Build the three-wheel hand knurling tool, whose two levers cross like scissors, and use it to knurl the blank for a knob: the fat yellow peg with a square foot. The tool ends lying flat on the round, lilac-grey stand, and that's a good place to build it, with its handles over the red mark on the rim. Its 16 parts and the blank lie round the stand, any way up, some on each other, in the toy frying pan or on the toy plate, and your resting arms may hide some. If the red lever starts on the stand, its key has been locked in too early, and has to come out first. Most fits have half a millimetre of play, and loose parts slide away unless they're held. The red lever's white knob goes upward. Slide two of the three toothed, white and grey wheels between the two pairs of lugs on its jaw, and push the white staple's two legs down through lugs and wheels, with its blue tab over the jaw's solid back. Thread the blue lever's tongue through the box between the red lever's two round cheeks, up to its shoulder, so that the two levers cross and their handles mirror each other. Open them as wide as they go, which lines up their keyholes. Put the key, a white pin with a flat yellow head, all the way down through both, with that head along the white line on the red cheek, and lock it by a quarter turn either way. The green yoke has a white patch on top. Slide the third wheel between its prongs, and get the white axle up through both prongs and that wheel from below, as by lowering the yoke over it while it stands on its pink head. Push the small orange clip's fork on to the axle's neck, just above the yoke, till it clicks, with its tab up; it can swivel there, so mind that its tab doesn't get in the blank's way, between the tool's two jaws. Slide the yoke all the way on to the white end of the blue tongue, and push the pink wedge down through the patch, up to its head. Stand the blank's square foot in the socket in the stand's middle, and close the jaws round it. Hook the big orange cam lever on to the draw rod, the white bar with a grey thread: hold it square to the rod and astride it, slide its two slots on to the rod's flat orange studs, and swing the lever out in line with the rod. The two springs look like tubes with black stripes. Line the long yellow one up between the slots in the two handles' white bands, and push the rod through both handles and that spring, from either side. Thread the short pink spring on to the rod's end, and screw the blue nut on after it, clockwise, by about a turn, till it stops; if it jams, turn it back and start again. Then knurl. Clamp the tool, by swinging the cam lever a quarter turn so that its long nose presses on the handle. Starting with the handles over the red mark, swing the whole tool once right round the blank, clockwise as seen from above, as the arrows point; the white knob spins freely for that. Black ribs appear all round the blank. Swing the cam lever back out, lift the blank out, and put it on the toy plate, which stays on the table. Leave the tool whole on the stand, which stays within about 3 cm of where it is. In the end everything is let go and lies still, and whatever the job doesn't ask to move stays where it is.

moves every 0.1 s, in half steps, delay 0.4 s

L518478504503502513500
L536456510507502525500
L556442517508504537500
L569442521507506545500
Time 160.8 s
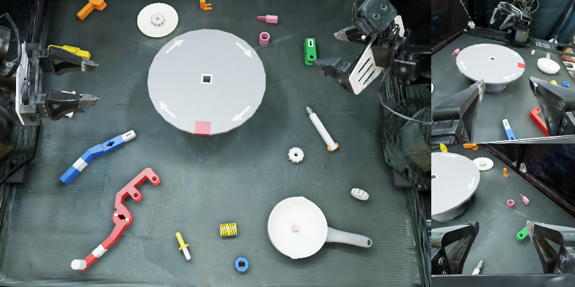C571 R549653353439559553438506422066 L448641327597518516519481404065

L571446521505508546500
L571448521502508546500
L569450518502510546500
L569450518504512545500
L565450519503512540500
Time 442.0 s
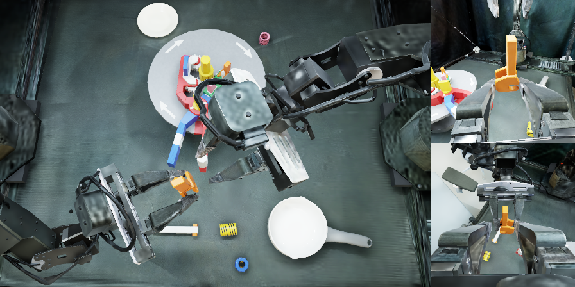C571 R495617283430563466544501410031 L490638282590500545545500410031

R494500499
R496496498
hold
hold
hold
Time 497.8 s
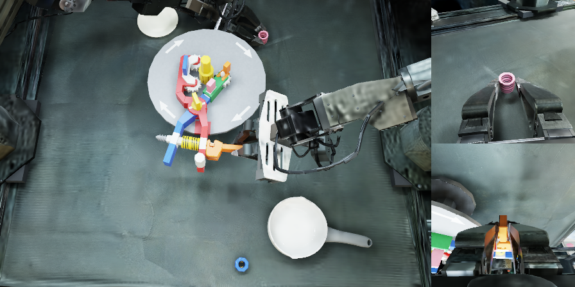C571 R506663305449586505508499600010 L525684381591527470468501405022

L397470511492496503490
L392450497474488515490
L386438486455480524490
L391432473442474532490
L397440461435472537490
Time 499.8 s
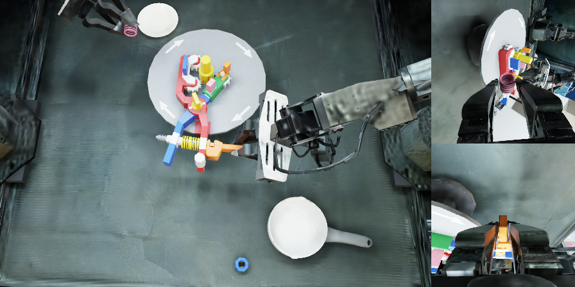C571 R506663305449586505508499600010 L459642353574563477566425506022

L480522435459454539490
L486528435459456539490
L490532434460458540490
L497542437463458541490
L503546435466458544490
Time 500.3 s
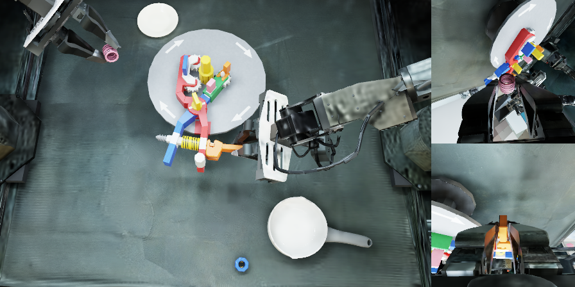C571 R506663305449586505508499600010 L452640337565574479569455556022

L513556437469458549490
L523564437472458552490
L540578447480460553490
L555586453487462553490
L557586469494472545490
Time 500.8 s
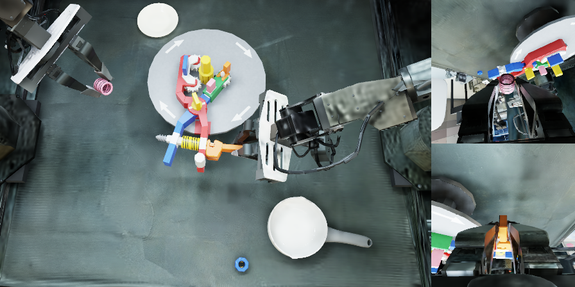C571 R506663305449586505508499600010 L451642323553582477553490584022

L554580481497482535490
L546566495500490523490
L539556498501496514490
L523540500502498509490
L511530501500500507490
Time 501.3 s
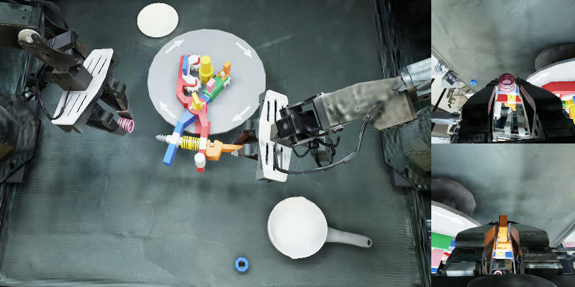C571 R506663305449586505508499600010 L460656311528593477523517596022

L505526504500500507490
L504524505500500507490
L504524505500500507490
L502524503500500507490
L502518503
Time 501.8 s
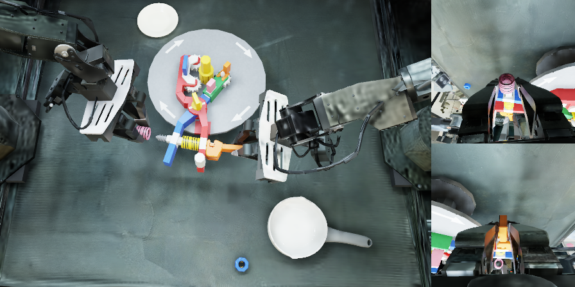C571 R506663305449586505508499600010 L464660310526594477520518596022

L501510502
L501506502
hold
hold
hold
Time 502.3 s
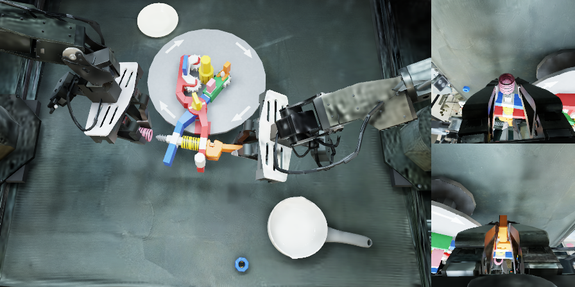C571 R506663305449586505508499600010 L465662310523595477520518596022

L504500499499500498490
L512500499499498496490
L516498498500498493490
L518498497500498493490
L518498497498498494490
L516498495498500494490
L518498494500498493490
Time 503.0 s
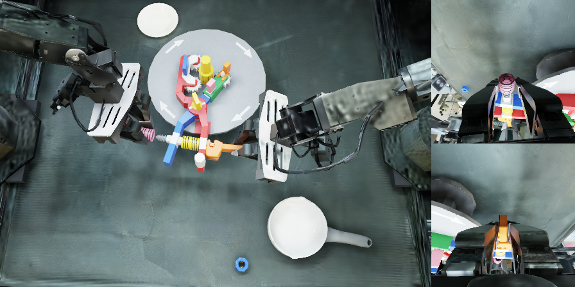C571 R506663305449586505508499600010 L467663310525594478519518597022

L518498494498498491490
L516498495500498493490
R496498501 L515498496498498494490
R496498501 L512498496
R496498501 L508500497
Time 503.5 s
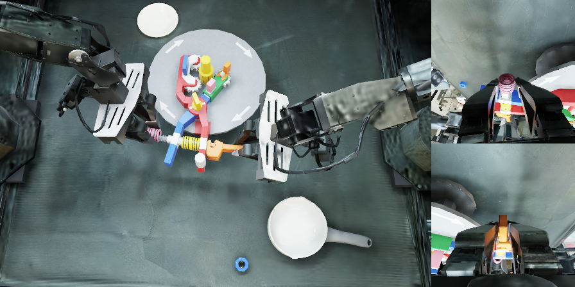C571 R506663305450587505508499600010 L469663310528593478519517597022

R497500502 L503498498
L502498496
hold
hold
hold
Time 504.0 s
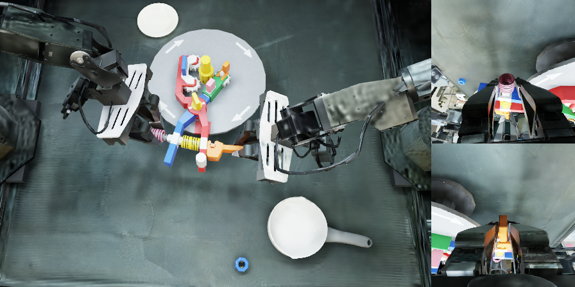C571 R506663305449586505508499600010 L471663310531592477518518597022

hold
L502500499502502509490
L502500499505502519490
L505500496503502518490
L508498497502500509490
L510498500
L510500500
L510500500
L512500499
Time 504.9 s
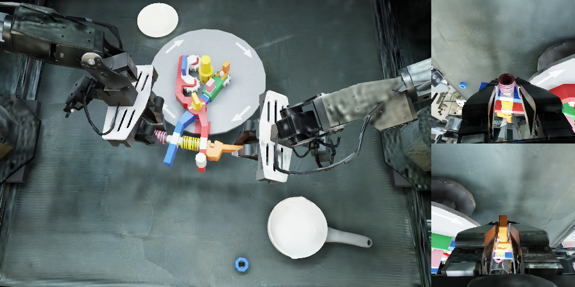C571 R506663305449586505508499600010 L472662309523595478519518597022

L510498497
L512496499
L507498500
L504498499
L503496500
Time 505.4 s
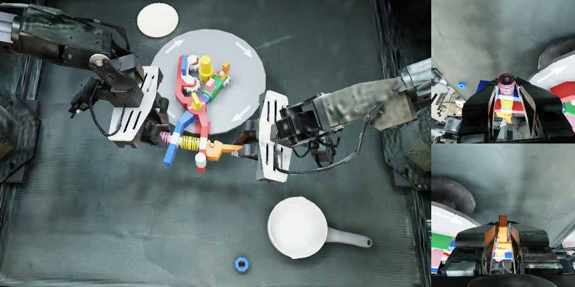C571 R506663305449586505508499600010 L474663309523595478519518597022

hold
hold
L504500499501500502490
L507500500
L509500498501500504490
L509500498
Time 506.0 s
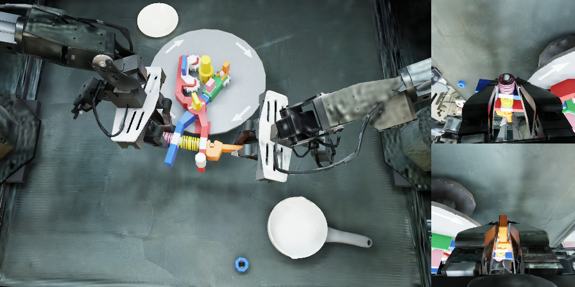C571 R506663305449586505508499600010 L475662308523595478518518597022

L506500501
hold
hold
hold
L501500502500500500514
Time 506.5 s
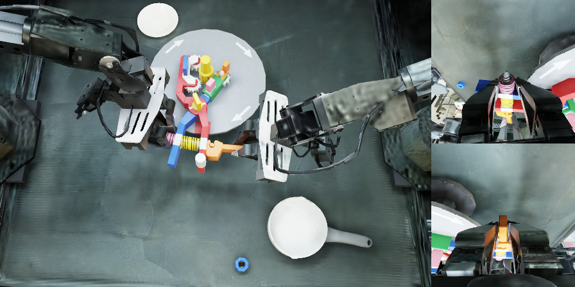C571 R506663305450586505508499600010 L476663308520596479518518597022

L501498502500500500511
L501498502500500500509
hold
hold
hold
L491478504
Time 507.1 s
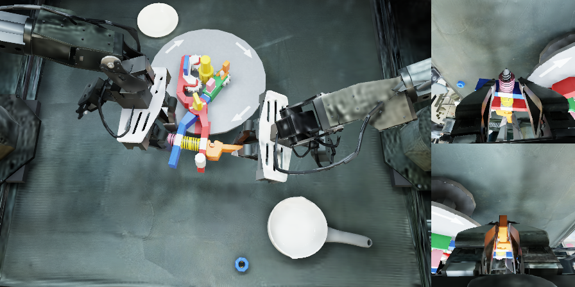C571 R506663305450586505508499600010 L477662308521595479518518597032

L484454512
L476434495501506494500
L470426477501512489500
L480420437503528485511
L487420404508542484511
L513436382511550489506
L534452373514552492500
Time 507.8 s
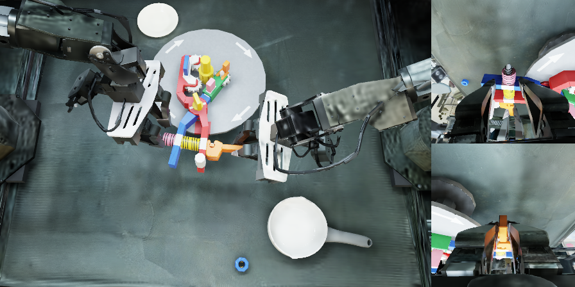C571 R506663305449586505508499600010 L473654308522595479521517596032

L554484376516550498500
L564504380517548502500
L575530390519540505500
L578544398519536505500
L579562412518530504500
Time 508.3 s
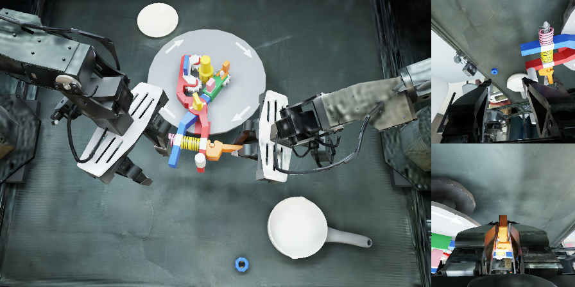C571 R506663305449586505508499600010 L478642284521595479554507584043

L577572423516526505500
L571582441515518503500
L565586453514514505500
L555586470511510504500
L547582479510508503500
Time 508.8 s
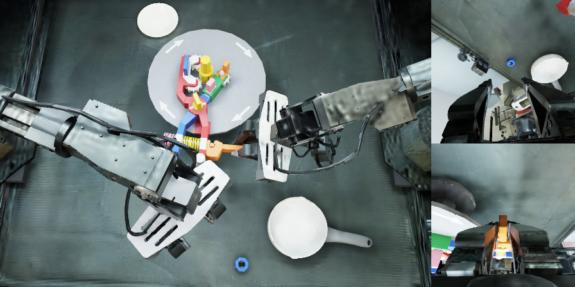C571 R506663305449586505508499600010 L495653262511599488573501568043

L538572491507506502500
L531562494506504501500
L522546499503502500500
L516534501503502500500
L512508503
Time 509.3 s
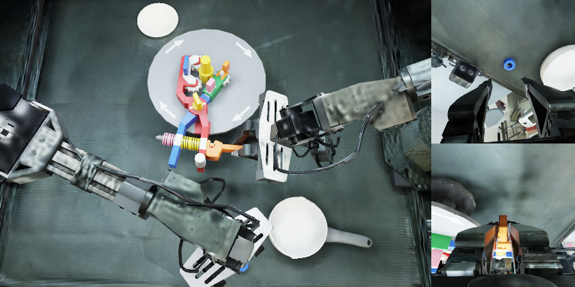C571 R506663305449586505508499600010 L507675255505600496577499563043

L508494504
L506482501
L505482504
L505482504
L505482504
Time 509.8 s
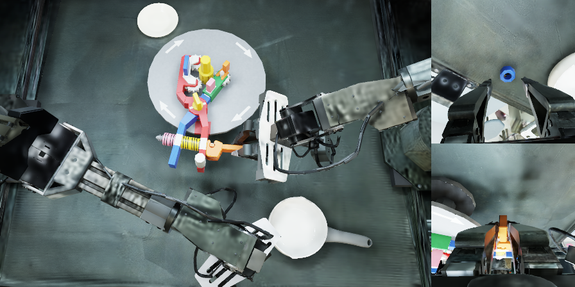C571 R506663305449586505508499600010 L510685255502600498578500563043

L506484501
L505484504
L504486502
L504490502
L503490500
L503492500
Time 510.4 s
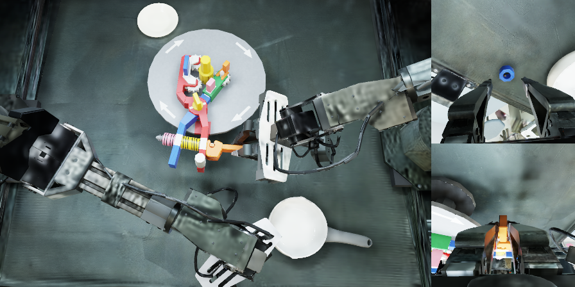C571 R506663305449586505508499600010 L510685255503600498578499562043

L502492503
L501496502
hold
hold
hold
hold
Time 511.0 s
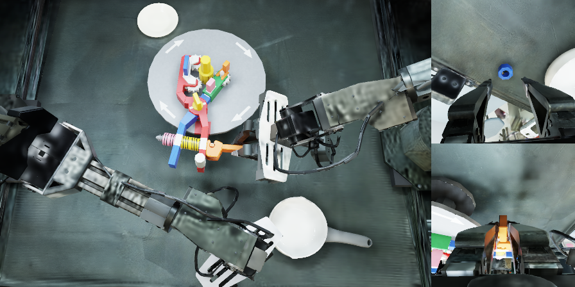C571 R506663305449586505508499600010 L511683255504600498578498562043

L502518499
L505530494
L504540495
L501550494
L499552498
L496554498
L494546499
L490538500502502506500
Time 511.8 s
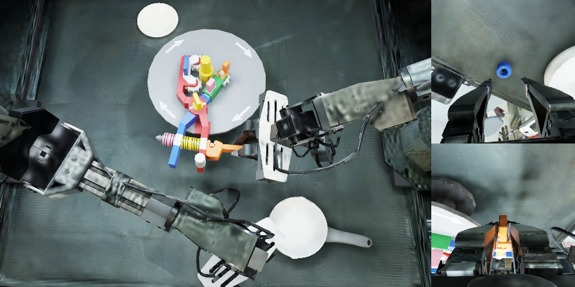C571 R506663305449586505508499600010 L512685254506600497578498562043

L490532500502502506500
L490530500502502506500
L491528502
L493528500
L493522500
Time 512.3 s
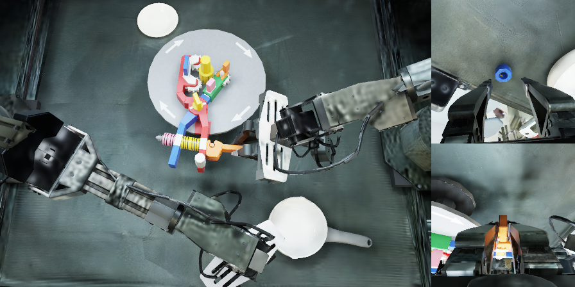C571 R506663305449586505508499600010 L513688254506600497579497562043

L493514498
L497506500
L497504500
hold
hold
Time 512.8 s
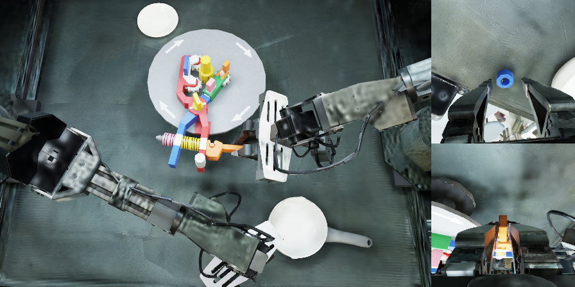C571 R506663305449586505508499600010 L512691254504600497579498562043

hold
hold
L500500500500500500460
L502500499500500500460
L500500500500500500471
L502500499500500500475
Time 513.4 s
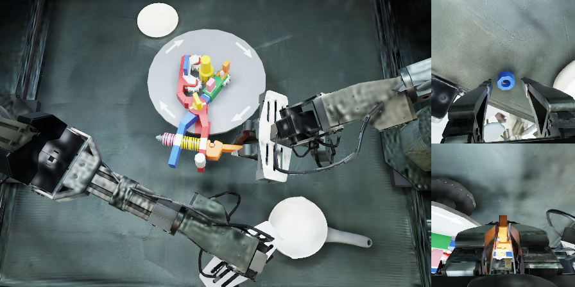C571 R506663305449586505508499600010 L512692254504600497579499562043

L502500499500500500475
L502498499500500500475
hold
hold
hold
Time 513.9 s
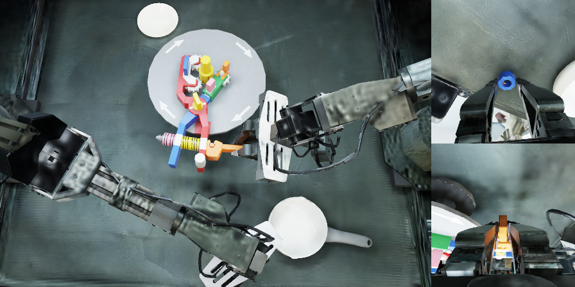C571 R506663305449586505508499600010 L512692254503600497579499562025

hold
hold
hold
L496480501
L490460500
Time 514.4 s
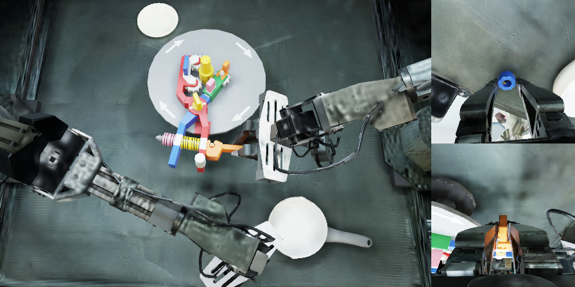C571 R506663305449586505508499600010 L512692254503600498579499562025

L470440500500504497490
L450422500500508493490
L443414501497512487490
L438422505498514484490
L440428511496516478490
L438436515495518474490
L440440521494518469490
L440444523492520466490
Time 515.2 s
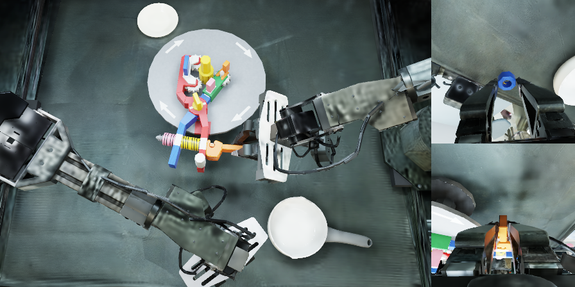C571 R506663305449586505508499600010 L502680255507600498582496557025

L441450525491522462490
L441452528490522457490
L442456532489522456490
L443458534488524451490
L445462540487524447490
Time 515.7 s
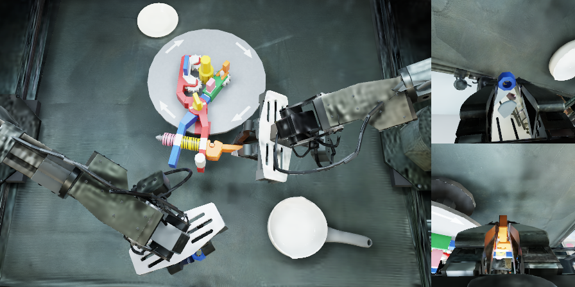C571 R506663305449586505508499600010 L489668260529595490587479545025

L444466543487522444490
L447470553487520440490
L447474559489518436490
L450480563490514437490
L451484565489510440490
